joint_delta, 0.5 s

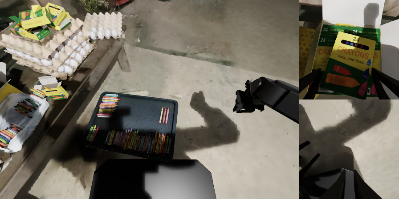R joints -32 52 57 -85 -81 -45 64, 487 -375 52, -4 6 -100, -36 -93 -4, 14. L joints 51 -39 21 13 16 32 -32, 542 759 121, 13 61 -78, 98 -20 0, 88. Torso joints 194. Base. Camera 219 24 596, 50 0 -86, 1 -100 1

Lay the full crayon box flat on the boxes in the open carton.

R500500500500500500500499 L435509500631489545380499 B500500499
